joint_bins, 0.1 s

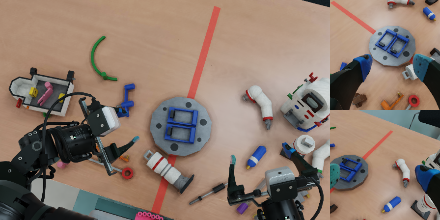R joints -40 31 12 113 18 23 6, 243 -176 222, 86 44 -26, 47 -87 10, 95. L joints 26 -37 5 115 -21 -29 19, 234 93 180, 58 -63 -51, -76 -65 -5, 51. Camera 60 -38 912, 30 9 -95, 28 -96 0

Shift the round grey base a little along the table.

128 128 128 128 128 128 128 255 89 134 158 107 124 122 156 85
